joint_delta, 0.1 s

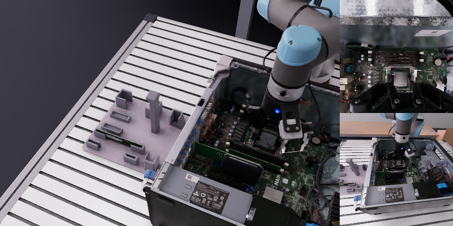R joints 60 -99 147 -139 -90 -30, 323 -33 42, 0 0 -100, 0 100 0, 42. Camera 950 -21 828, -58 -27 -77, -41 91 0

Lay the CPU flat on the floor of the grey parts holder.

R498504503494500500501
